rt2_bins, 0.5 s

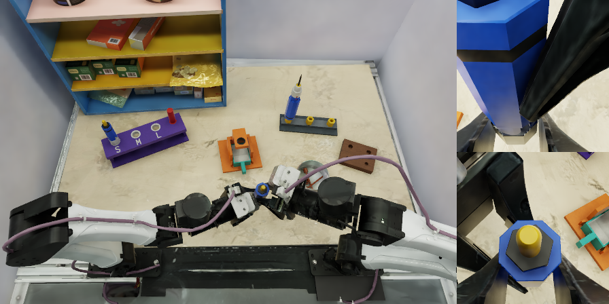R 116 -59 247, 44 85 -30, 90 -40 19, 30. L 130 -56 183, 42 -90 -11, -90 -40 -20, 28. Camera -165 22 949, 49 0 -87, -1 -100 0

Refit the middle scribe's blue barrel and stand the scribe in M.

0 127 129 128 128 128 129 255 128 128 128 128 128 128 255
